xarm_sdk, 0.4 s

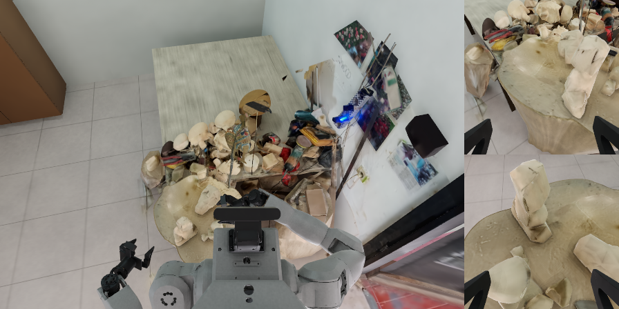R 377 107 208, -11 83 -55, 99 11 -3, 89. L 214 434 235, 84 -33 -43, -37 -93 -1, 89. Camera -142 28 1487, 56 2 -83, 1 -100 -1
right.set_servo_cartesian([376.7, 107.1, 207.7, -176.8, -56.4, 93.7])
right.set_gripper_position(841)
left.set_servo_cartesian([214.2, 433.6, 235.0, -178.9, -64.8, -22.9])
left.set_gripper_position(842)

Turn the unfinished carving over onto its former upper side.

right.set_servo_cartesian([440.5, 164.7, 176.3, -184.6, -39.0, 116.2])
right.set_gripper_position(850)
left.set_servo_cartesian([214.1, 433.6, 234.9, -178.9, -64.7, -22.9])
left.set_gripper_position(845)
